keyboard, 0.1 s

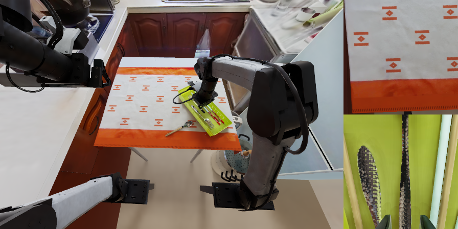R 145 521 346, 1 100 -2, 85 0 53, 20. L -237 248 252, 2 89 46, 100 -1 -4, 98. Camera 558, -2 87 49, 100 2 0

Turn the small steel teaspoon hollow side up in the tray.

R> f2 x1
